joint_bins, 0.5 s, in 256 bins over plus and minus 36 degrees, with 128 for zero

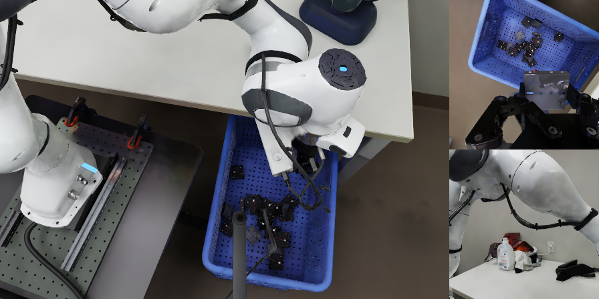R joints -40 20 -34 -121 16 137 -26, 164 -556 112, 0 -1 -100, 86 51 -1, 63. Camera -152 -481 831, 37 12 -92, 30 -95 0

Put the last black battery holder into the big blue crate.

129 128 127 128 128 128 128 255
